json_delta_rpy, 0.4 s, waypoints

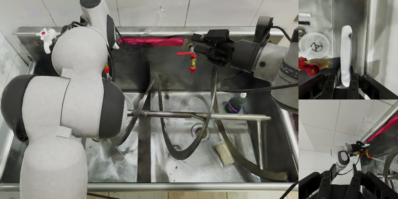R 504 -143 782, 56 79 -26, 0 -31 -95, 45. L 772 178 484, 33 0 -94, 94 0 33, 28. Camera 73 3 1250, 47 -1 -88, -1 -100 0

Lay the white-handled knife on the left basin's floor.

{"left": {"position": {"x": -3.3, "y": -0.3, "z": 1.5}, "rotation": {"roll": 0.1, "pitch": 0.2, "yaw": 0.0}, "grip": 0.00}}
